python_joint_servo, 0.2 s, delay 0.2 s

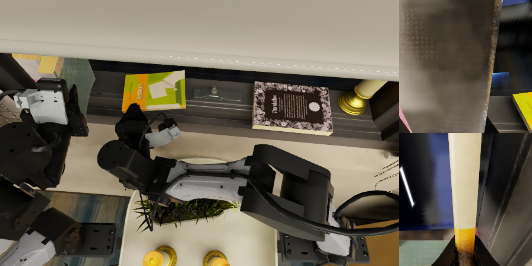R joints 74 125 79 29 62 104, 288 161 165, 97 19 -13, -12 -4 -99, 12. L joints -26 30 26 -4 -30 6, 270 273 268, 99 7 -12, 5 -98 -18, 27. Camera -22 -2 708, 42 1 -91, 2 -100 0
right.servo_j([1.299, 2.186, 1.386, 0.513, 1.081, 1.812])
right.gripper.move(0.012)
left.servo_j([-0.447, 0.516, 0.451, -0.070, -0.522, 0.109])
left.gripper.move(0.027)

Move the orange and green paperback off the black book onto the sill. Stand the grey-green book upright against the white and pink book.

right.servo_j([1.304, 2.219, 1.444, 0.504, 1.139, 1.816])
right.gripper.move(0.000)
left.servo_j([-0.381, 0.494, 0.463, -0.114, -0.427, -0.057])
left.gripper.move(0.011)
